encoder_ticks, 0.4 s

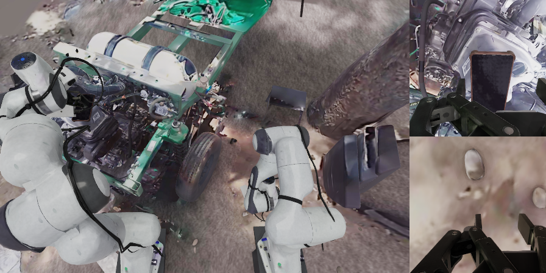R joints 3 74 -2 -137 -5 209 82, 287 -292 72, -3 0 -100, 97 24 -2, 50. L joints 0 -17 27 -125 6 126 21, 479 560 741, 27 7 -96, -6 100 6, 88. Camera -187 36 1528, 55 -2 -84, -3 -100 1
2088,2885,2022,492,1993,4430,2982,50,2045,1857,2358,623,2111,3484,2282,88

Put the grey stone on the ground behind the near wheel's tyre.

2177,2895,2027,477,2008,4422,2964,51,2044,1857,2360,623,2111,3484,2282,88
